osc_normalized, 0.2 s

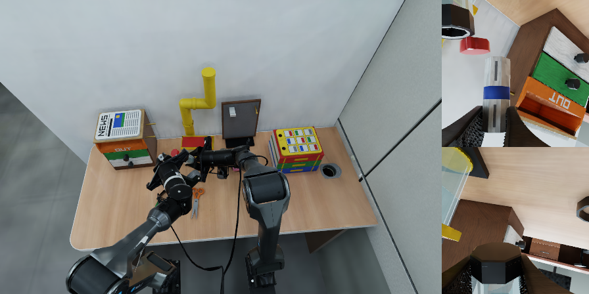R 363 62 115, 30 81 -51, -95 19 -25, 36. L 320 141 210, 84 36 -42, -52 76 -40, 20. Camera -118 -34 916, 55 -2 -83, -7 -100 -2

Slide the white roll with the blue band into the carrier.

[-0.009, 0.008, -0.013, -0.003, 0.021, -0.006, 1.00, 0.013, -0.041, -0.031, 0.002, 0.004, -0.009, 0.72]
